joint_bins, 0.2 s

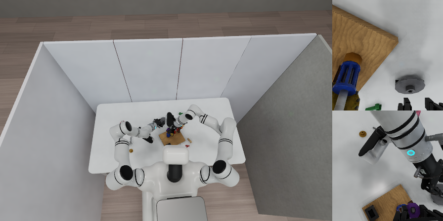R joints 66 89 -130 -76 82 67 -31, 370 -11 164, 8 37 -93, 100 -7 6, 25. L joints -78 -96 20 -67 -154 -24 27, 482 46 69, 58 -41 -70, 58 82 0, 31. Camera -120 43 1356, 48 -3 -88, -4 -100 1

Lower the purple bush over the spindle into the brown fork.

125 128 128 128 128 125 125 0 128 128 128 128 128 128 128 124
